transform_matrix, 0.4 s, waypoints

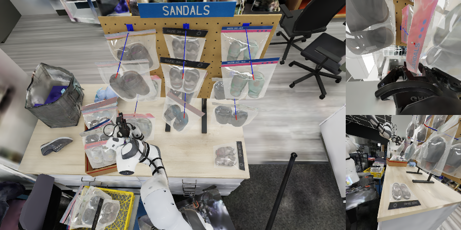R 661 131 454, 98 -13 -14, -15 -8 -98, 43. Camera 10 -1 1447, 48 -12 -87, -35 -94 -6
matrix: -0.117 -0.154 0.981 0.661 -0.988 -0.079 -0.130 0.131 0.098 -0.985 -0.143 0.454; gripper: 0.043

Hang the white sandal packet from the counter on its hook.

matrix: -0.116 -0.156 0.981 0.685 -0.989 -0.078 -0.129 0.119 0.096 -0.985 -0.145 0.449; gripper: 0.004
